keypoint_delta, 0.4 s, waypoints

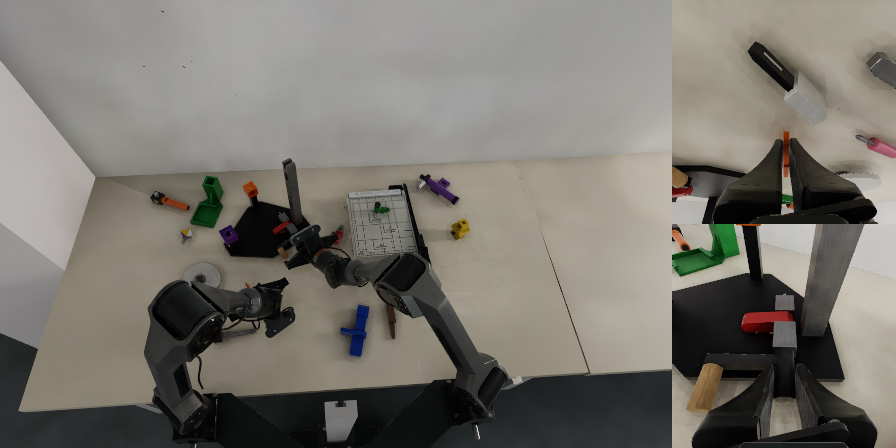R -99 1001 564, -49 52 70, 82 0 58, 17. L -211 1001 392, -31 86 40, -80 -1 -60, 4. Camera 992, 0 85 53, 100 0 0

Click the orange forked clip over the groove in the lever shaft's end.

R500500500514500510486500490 L476425526566497544552480541
